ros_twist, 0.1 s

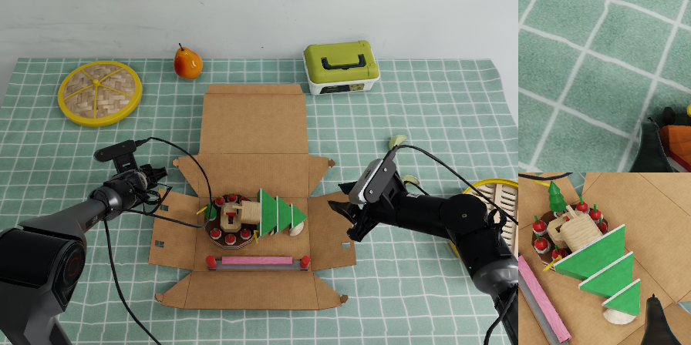R 301 -154 196, 46 64 -62, 81 -59 -1, 35. L 436 284 12, 53 22 -82, 38 -93 -1, 36. Camera 0 -3 851, 47 0 -88, 0 -100 0

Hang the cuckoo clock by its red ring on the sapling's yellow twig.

right_twist: {linear: {x: 0.000, y: 0.000, z: 0.000}, angular: {x: 0.00, y: 0.00, z: 0.00}}
right_gripper: {position: 0.035}
left_twist: {linear: {x: 0.005, y: 0.004, z: -0.002}, angular: {x: 0.05, y: -0.01, z: -0.02}}
left_gripper: {position: 0.026}
